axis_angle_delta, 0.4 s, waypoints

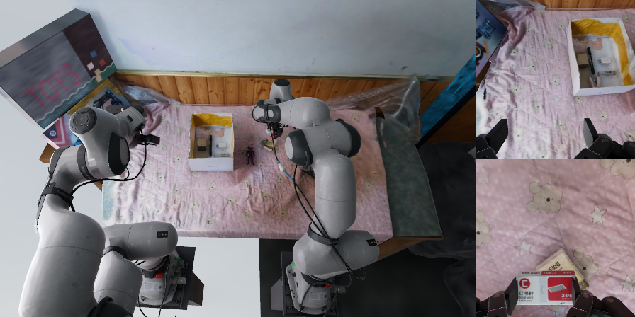R 685 -166 77, 0 0 -100, -88 -47 0, 62. L 351 356 398, 47 -3 -88, 0 -100 4, 89. Camera -194 -16 1157, 55 2 -84, 5 -100 1

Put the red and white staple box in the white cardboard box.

right position: -3.8 11.4 7.2; rotation: 0.00 0.00 1.00 22.4; gripper: 2.2
left gripper: 8.9
